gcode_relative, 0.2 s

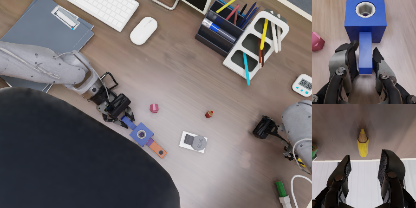R 442 -408 51, -3 -42 -91, 100 -9 0, 45. L 235 92 25, -14 -87 -47, -99 16 0, 19. Camera 194 -44 967, 15 9 -98, 54 -84 0

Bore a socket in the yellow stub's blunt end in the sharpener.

T1 G91 G1 X-1.9 Y-10.7 Z-22.5 A-0.1 B0.0 C-0.4 S45.5
T2 G91 G1 X0.0 Y0.0 Z0.0 A0.0 B0.0 C0.0 S0.0
